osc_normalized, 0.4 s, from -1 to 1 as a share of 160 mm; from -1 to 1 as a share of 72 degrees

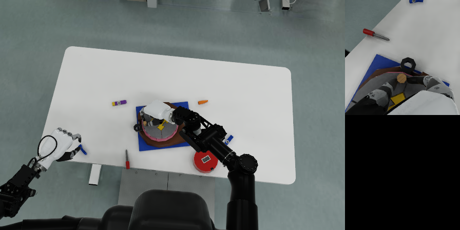R 433 106 90, -35 49 -80, 82 57 -1, 13, tips 10 131 186, 14 167 205, -4 127 155, -24 136 149, -45 144 144. L 296 330 180, 26 -65 -72, 94 -1 34, 15, tips 15 111 199, 12 162 213, 23 124 157, 41 135 149, 59 146 140. Camera 66 -23 1223, 34 1 -94, 9 -100 2

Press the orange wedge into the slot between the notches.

[0.007, -0.006, 0.000, -0.004, -0.003, -0.005, 0.37, 0.014, -0.022, 0.010, 0.009, 0.038, 0.005, 0.000, 0.000, 0.000, 0.000, 0.000, 0.000, 0.000, 0.000, 0.000, 0.000, 0.000, 0.000, 0.000, 0.000, 0.000, 0.61, 0.000, 0.000, 0.000, 0.000, 0.000, 0.000, 0.000, 0.000, 0.000, 0.000, 0.000, 0.000, 0.000, 0.000, 0.000]
